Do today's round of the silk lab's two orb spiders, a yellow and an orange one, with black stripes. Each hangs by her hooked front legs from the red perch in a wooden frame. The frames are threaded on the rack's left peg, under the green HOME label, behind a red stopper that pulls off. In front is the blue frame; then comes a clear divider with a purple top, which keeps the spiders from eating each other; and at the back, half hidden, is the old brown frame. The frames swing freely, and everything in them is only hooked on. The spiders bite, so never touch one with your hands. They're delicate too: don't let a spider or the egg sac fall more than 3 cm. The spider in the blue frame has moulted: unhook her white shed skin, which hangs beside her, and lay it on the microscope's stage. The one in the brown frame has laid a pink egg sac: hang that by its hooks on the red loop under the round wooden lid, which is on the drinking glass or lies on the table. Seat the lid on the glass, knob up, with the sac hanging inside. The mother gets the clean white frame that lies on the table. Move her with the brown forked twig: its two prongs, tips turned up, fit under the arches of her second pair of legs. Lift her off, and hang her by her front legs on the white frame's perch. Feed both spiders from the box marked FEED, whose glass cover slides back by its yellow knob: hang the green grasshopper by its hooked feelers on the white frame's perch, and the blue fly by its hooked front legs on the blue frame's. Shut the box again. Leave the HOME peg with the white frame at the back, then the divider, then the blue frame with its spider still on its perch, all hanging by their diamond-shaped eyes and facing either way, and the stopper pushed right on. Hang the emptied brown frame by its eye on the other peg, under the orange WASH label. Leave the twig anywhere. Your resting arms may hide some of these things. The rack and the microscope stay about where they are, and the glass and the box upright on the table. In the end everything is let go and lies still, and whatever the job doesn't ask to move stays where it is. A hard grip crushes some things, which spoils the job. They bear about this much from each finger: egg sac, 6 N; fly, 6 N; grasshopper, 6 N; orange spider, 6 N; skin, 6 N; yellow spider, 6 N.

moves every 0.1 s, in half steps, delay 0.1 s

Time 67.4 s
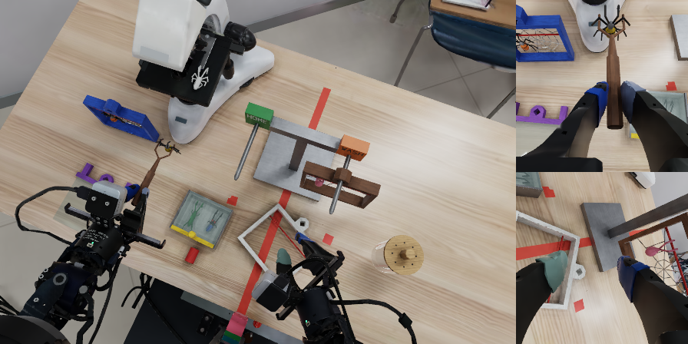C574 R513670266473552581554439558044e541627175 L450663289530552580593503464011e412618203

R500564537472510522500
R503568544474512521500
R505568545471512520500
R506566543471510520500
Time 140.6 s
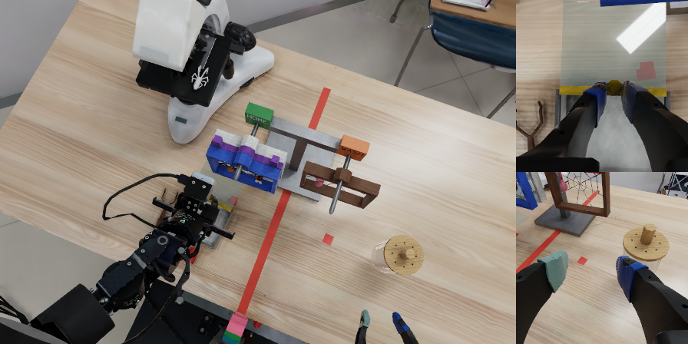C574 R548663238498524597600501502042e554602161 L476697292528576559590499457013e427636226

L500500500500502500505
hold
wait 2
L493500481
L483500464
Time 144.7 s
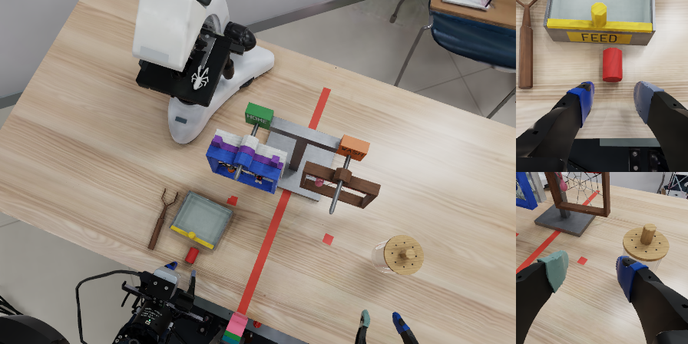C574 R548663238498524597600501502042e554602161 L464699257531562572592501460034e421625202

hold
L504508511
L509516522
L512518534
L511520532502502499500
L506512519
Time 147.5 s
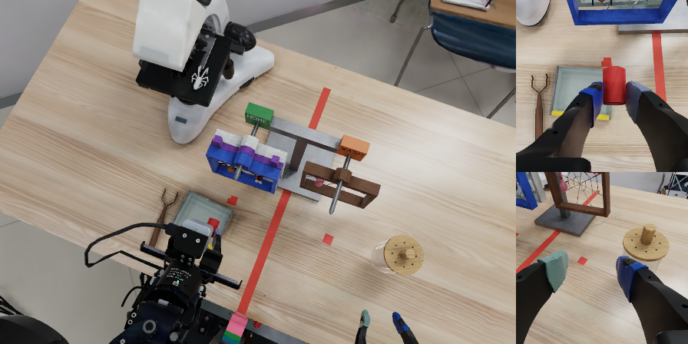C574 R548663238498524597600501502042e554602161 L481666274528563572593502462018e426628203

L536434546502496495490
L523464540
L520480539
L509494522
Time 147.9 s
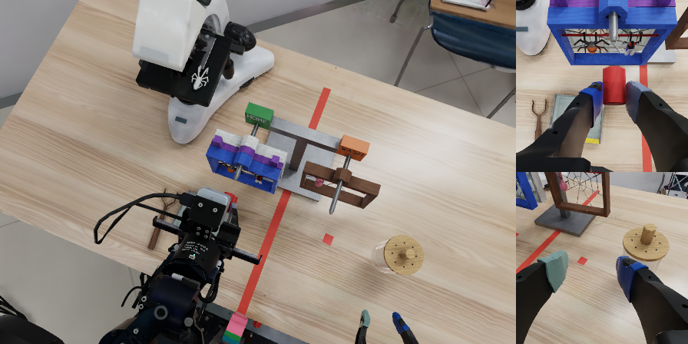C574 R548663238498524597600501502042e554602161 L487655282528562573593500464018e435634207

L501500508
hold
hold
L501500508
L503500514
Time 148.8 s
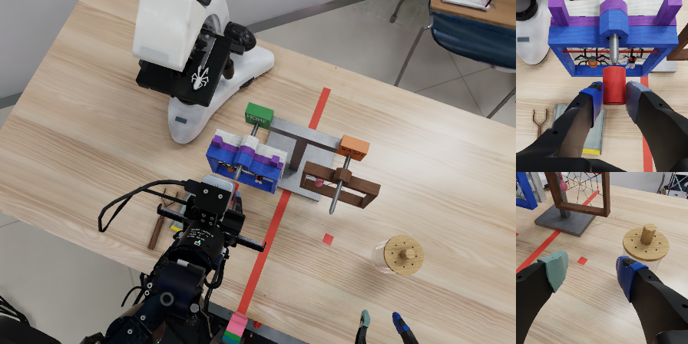C574 R548663238498524597600501502042e554602161 L489655286528561574593501464018e438636211

L505500513e499508524
L506500515
L505502513
L503502507
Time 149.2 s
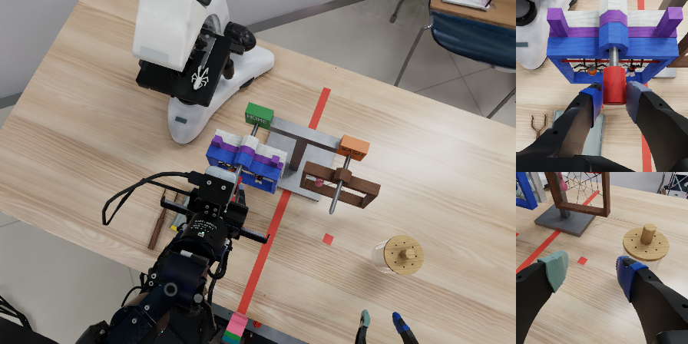C574 R548663238498524597600501502042e554602161 L490655289528561574593500464018e439638215

hold
hold
hold
L503502514
L509500529502500499490
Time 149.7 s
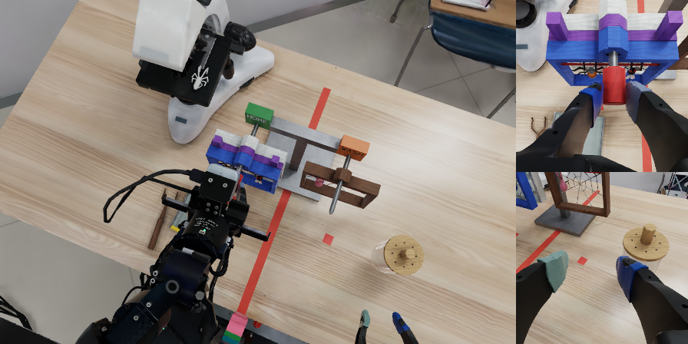C574 R548663238498524597600501502042e554602161 L490655290528561574593500464018e439638216

L506502521
L501502508
L501502504500500500519
L501502504500500500519
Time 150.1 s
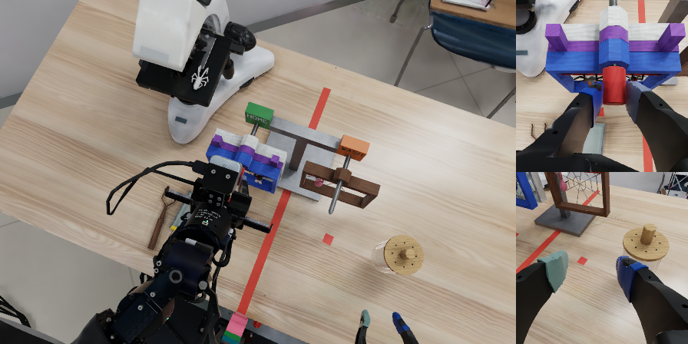C574 R548663238498524597600501502042e554602161 L491655293528561574593500464020e440639218

L501500504500500500515
hold
hold
hold
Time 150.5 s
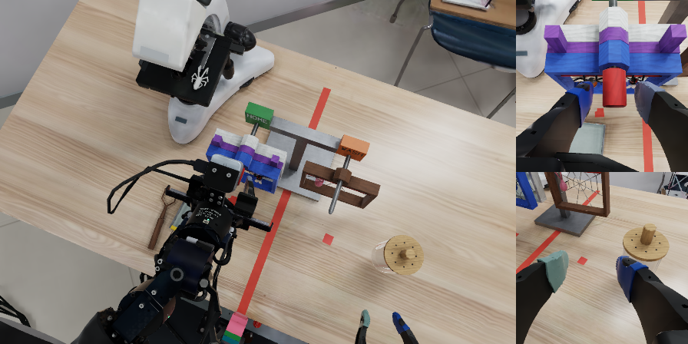C574 R548663238498524597600501502042e554602162 L491655293528561574593501464036e440639218

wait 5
R518506512493494499500 L495482487
R536510525486488497500 L491462473
R559510541480482493500 L495466465512508491500
R569512548477480492500 L501480465520516481500
R575510554477478490500 L494504470516514487500
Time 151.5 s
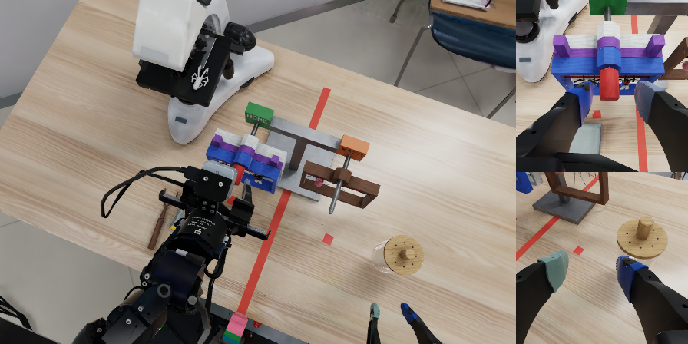C574 R555667242488537592599502512042e559601166 L491648289534554577592498461036e438637215

R577510553477478492500 L496506480513510490500
R560510553484486493500 L500508483514512488500
R542510552491492493500 L498516479516514487500
R515510543 L498522473515514490500
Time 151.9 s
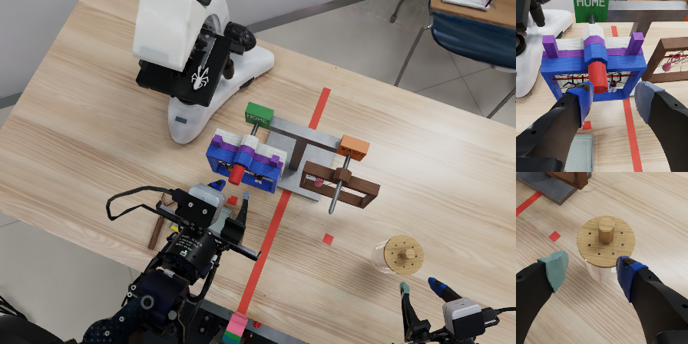C574 R567670251479552583597500525042e563603173 L491648286546539580588492453036e428633209

R501510536 L499524470515514490500
R496508521 L502524473510510492493
R497504510 L504528479504508499493
L525534488507510497500
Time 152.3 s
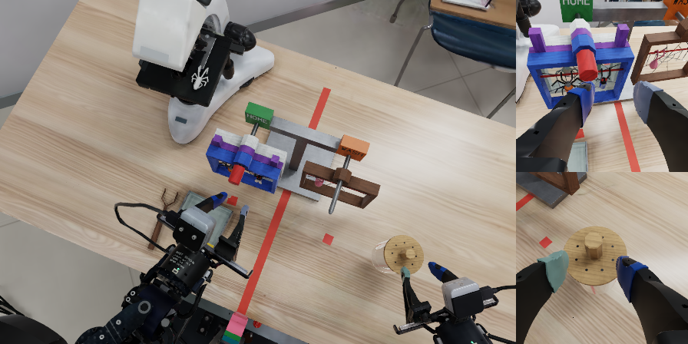C574 R568671256478552583597499526042e562608176 L492651282555527579583491445032e424629207

L545546493512512493500
L548546500510508494500e538526515
Re509492507 L540538503507506497500
Re509490507 L543536506509506496500
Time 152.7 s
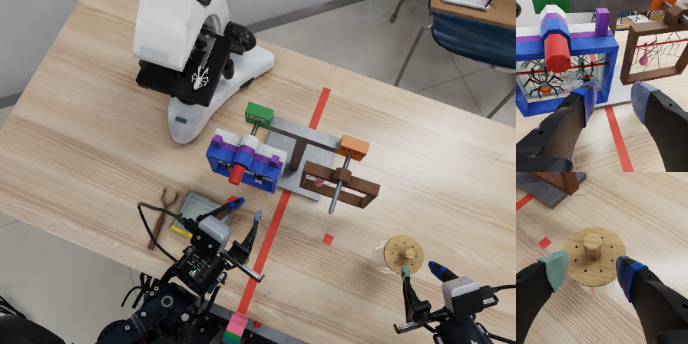C574 R568672256478552583597500526042e562608176 L499658281560519578580492440030e429633209

L551540510511508496500
R506494504 L572550512515506494500
R504496500 L586556515517504493500
L587554513512500493492
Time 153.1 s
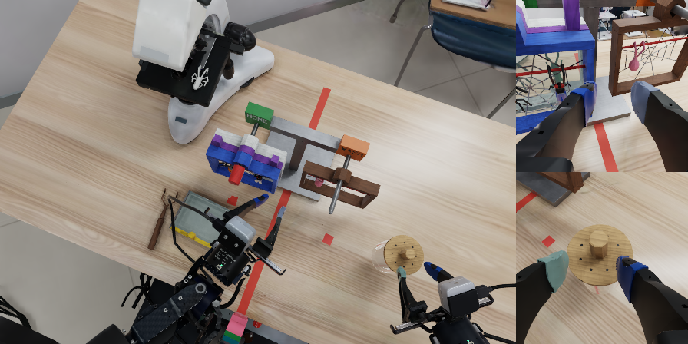C574 R567672256477552582597500526042e563608177 L510666284563507577577494437030e439637216

L577546514511498496492e587510566
L556530516506498500495e559504561
L539516521
L518506512
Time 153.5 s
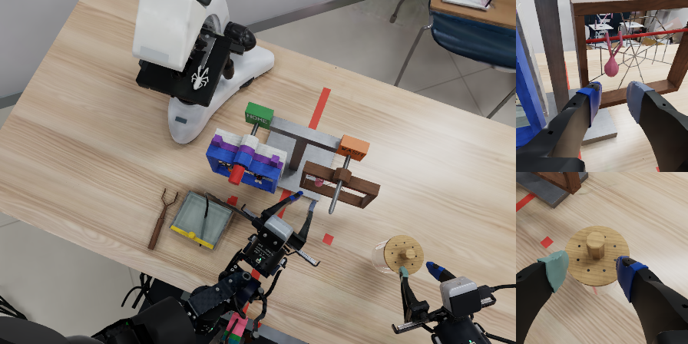C574 R567672256478552583597500526042e563608177 L524673288562500578578495438022e454640226

L505502502
L499504498
L499504496
L499504496
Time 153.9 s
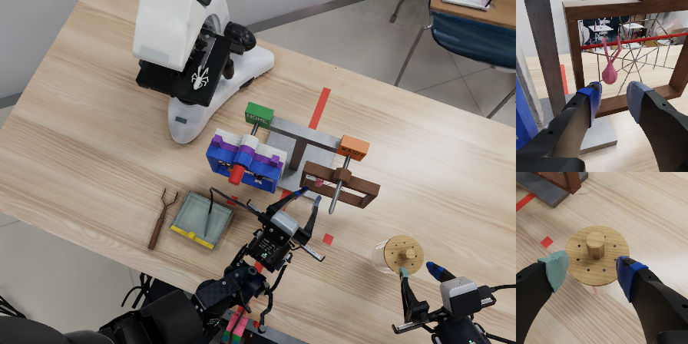C574 R568672256478552583597500526042e563608177 L525672290562500578578496438022e457640229

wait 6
R499508513
R497518525501502497500
R496522532
R491526532499502498500
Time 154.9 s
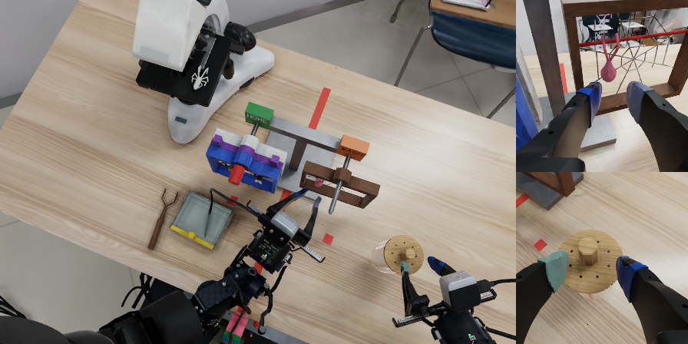C574 R568673259479552583597498525042e563610178 L525673289563500578578496438022e457640228

R496516521
R497506508
R500504500498502501460
R499504498498500501460
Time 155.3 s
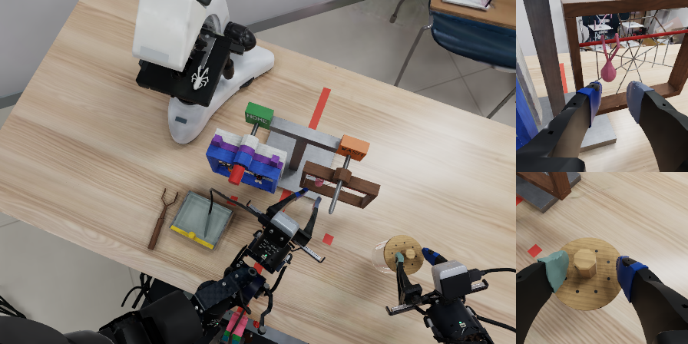C574 R568676262481552583597497524035e561613181 L525673289563500578578496438022e457640228

R497504499498500501474
R497504499500500500484
R498502501500500500484
R497502499498500501484
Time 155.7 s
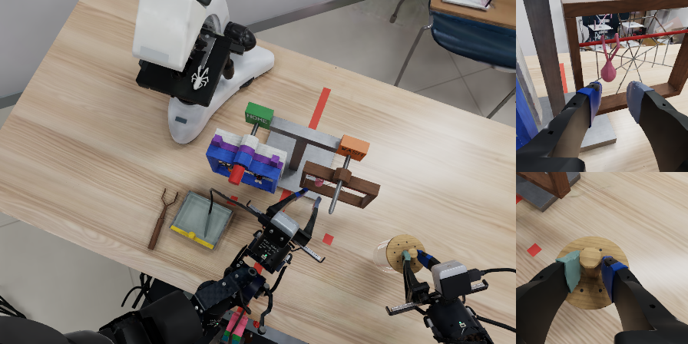C574 R568676262481552583597497524017e561613181 L525673289563500578578496438022e457640228

hold
hold
hold
hold
L506500510499498498500
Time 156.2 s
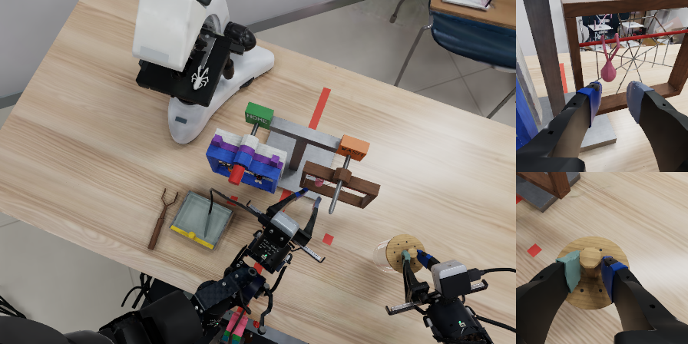C574 R568676262481552583597498524017e561614181 L525673289563500578578496438022e457640229

L513500523497494499500
L519498531497492499500
L517496532499492498500
L515498516
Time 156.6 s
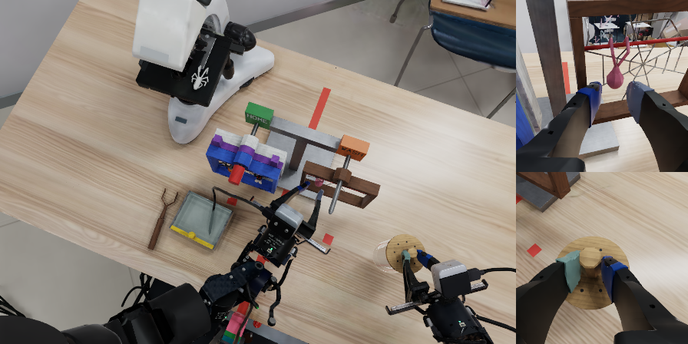C574 R568676262481552583597498524017e561614181 L527674293558501581581493442022e460639232

L509498505
L503498501500502500492
L501498502500500500492
L503496501500500500495
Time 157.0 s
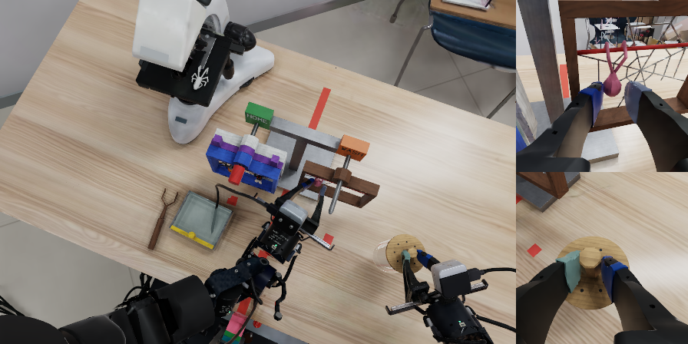C574 R568676262481552583597498524017e561614181 L528673294559501581581494442017e461638235

hold
hold
hold
hold
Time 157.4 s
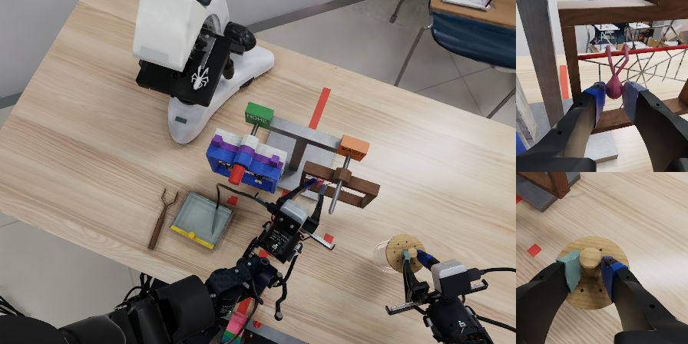C574 R568676262481552583597498524017e561614181 L529673294558501581581494442015e461639235

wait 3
L498492501
L497482499
L499484498
L500492496
hold
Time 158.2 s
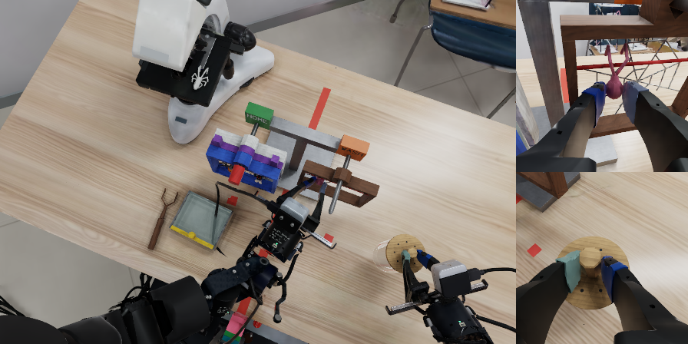C574 R568676262481552583597498524017e561614181 L529670295558501581581493442015e459639235

hold
hold
hold
R500478500 L496502489
R500454500 L493500477
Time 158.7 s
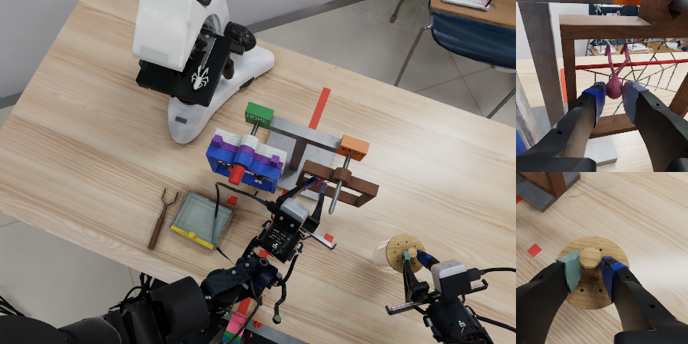C574 R567676262481553583597498524017e562612180 L528670294558501581581494442015e458639234

R500426500 L482498460500504500500
R500410500 L474496452502508499500
R467428483503502497490 L454490449506518498500
R437452467501504497490 L442482446508530499500
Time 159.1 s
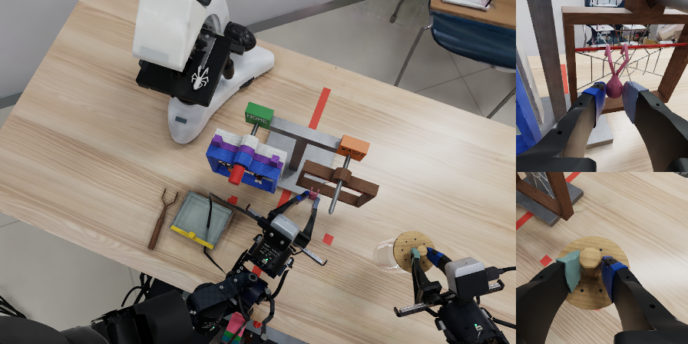C574 R567662263483552584598497522017e565603177 L524670286562500578578494438015e450640230

R401474462497502503490 L436482448509532501500
R389478469497502503490 L442480448508532499500
R390462501 L455480458507526497500
R396450525502500506490 L462484470508520499500
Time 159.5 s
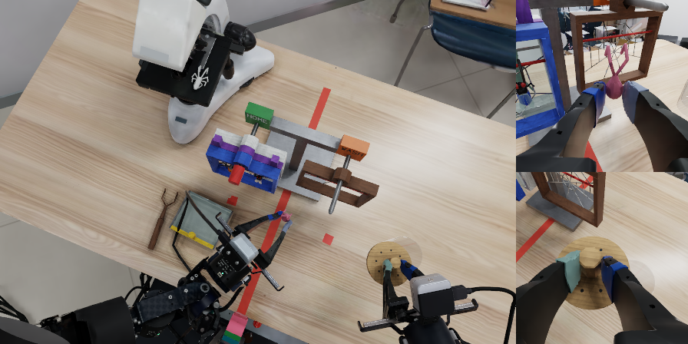C574 R551656257487554583598496517017e568592176 L511667277577496564564499423015e432638229

R408438545506502504490 L489488489504514499500
R410426562510502504490 L507494508502508499500
R412432572510504504490 L511494511
R408436578513506506490 L505496507
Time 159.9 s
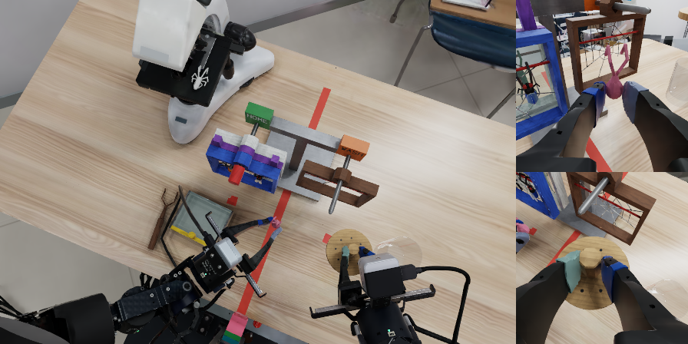C574 R534648263489557581599496516017e564603176 L509665275582494557557501418015e427636230

R409460579514510507490
R413482580514512507490
R431504564509510507490e416588564
R445510550507508506490e417564540
